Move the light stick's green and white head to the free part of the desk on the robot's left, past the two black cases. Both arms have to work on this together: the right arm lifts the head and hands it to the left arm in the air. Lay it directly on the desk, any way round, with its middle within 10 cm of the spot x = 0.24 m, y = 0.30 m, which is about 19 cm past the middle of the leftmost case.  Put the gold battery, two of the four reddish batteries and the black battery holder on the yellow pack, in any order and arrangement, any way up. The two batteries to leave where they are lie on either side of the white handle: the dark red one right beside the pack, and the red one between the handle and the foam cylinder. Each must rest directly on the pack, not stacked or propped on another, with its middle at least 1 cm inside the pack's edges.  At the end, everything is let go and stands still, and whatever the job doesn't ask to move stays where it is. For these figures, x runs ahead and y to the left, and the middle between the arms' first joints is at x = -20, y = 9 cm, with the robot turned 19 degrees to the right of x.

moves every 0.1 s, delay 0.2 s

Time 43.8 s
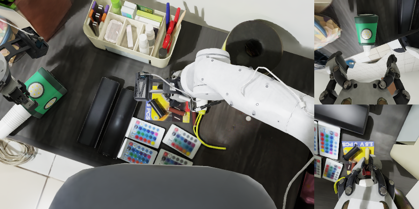C581 R503762303460591503506499600011e585669258 L416726298499600498571500430115e372639239

R498502498
R498500499
R498500499
R498500499
R498500499
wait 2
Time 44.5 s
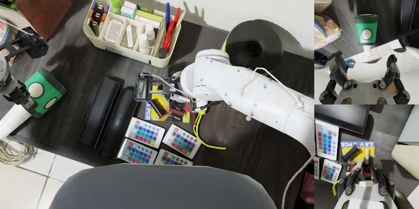C581 R503764303459591503506500600011e584670258 L416726298499600498571500430115e372639239

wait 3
R500499500500501500516
R500498500500501500516
R500486500500500500513
R500473501
R498459500
R497452497
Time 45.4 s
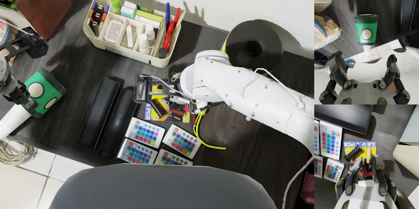C581 R503763302460591502506501600025e585670258 L416726298499600498571500430115e372639239

R494451490
R493452486e514492495
R495471490e508498495
R497490498
hold
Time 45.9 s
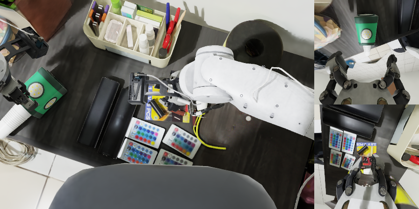C581 R501740297460591503506500600025e592663258 L416726298499600498571500430115e372639239

hold
hold
hold
hold
hold
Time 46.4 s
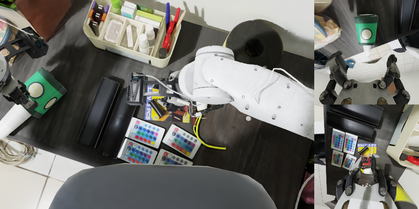C581 R501739297459591503505499600025e593663257 L416726298499600498571500430115e372639239

hold
hold
hold
hold
hold
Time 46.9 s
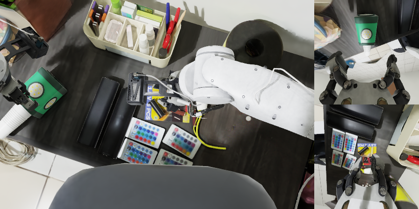C581 R501739297459591503506500600025e593663257 L416726298499600498571500430115e372639239

hold
hold
hold
hold
hold
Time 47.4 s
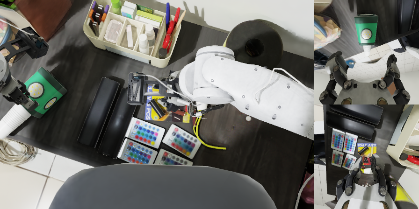C581 R501739297459591503506500600025e593663257 L416726298499600498571500430115e372639239

done
